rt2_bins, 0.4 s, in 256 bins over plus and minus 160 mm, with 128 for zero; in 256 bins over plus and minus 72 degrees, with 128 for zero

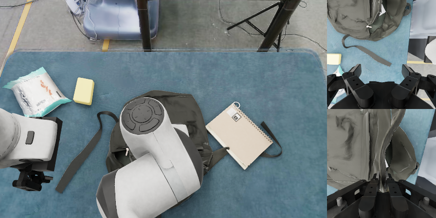R 364 17 186, -3 -1 -100, -99 -13 3, 9. L 340 248 319, 2 -2 -100, -100 -1 -2, 85. Camera 242 -20 847, 39 2 -92, 2 -100 -1

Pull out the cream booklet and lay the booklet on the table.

0 177 128 145 128 151 129 255 129 84 77 129 126 117 76
